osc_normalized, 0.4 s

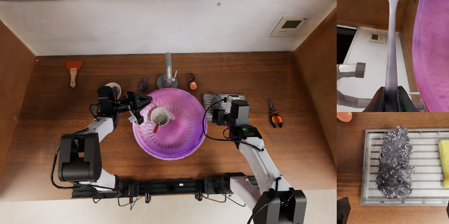R 322 -254 129, 64 -4 -77, -5 -100 0, 87. L 365 88 191, 26 -96 -10, -21 4 -98, 12. Camera 28 25 915, 36 -2 -93, -3 -100 1

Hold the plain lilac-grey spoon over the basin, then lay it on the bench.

[0.131, -0.182, -0.018, -0.008, -0.102, -0.019, -0.87, 0.000, 0.000, 0.000, 0.000, 0.000, 0.000, 1.00]
